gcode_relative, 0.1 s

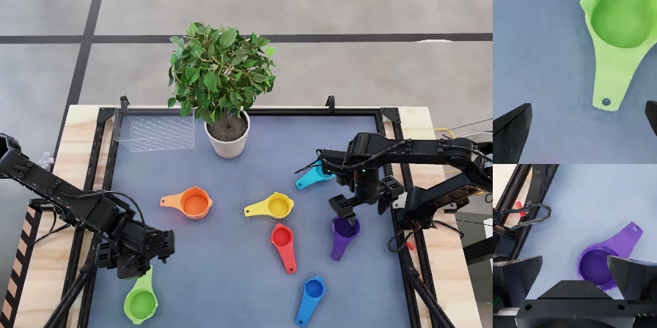R -16 -312 102, -47 -20 -86, -36 93 -2, 80. L -138 256 101, -30 -16 -94, -17 98 -12, 80. Camera -287 13 1027, 42 -1 -91, 0 -100 1

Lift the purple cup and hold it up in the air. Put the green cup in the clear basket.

T2 G91 G1 X-3.8 Y3.2 Z-2.0 A1.8 B-0.9 C-3.2 S79.8
